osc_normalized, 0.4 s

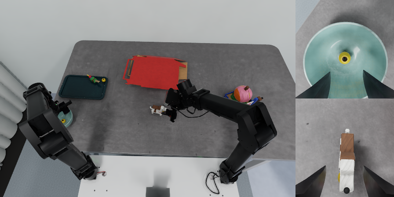R 303 -32 68, 15 62 -77, 97 -24 -1, 48. L 239 484 75, 12 10 -99, 64 -77 0, 42. Camera -137 34 872, 53 2 -85, 3 -100 -1

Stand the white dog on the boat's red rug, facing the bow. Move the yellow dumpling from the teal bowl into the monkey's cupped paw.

[0.048, 0.098, -0.135, -0.012, 0.001, -0.015, 0.05, 0.023, 0.036, -0.166, 0.001, -0.007, -0.004, 0.15]
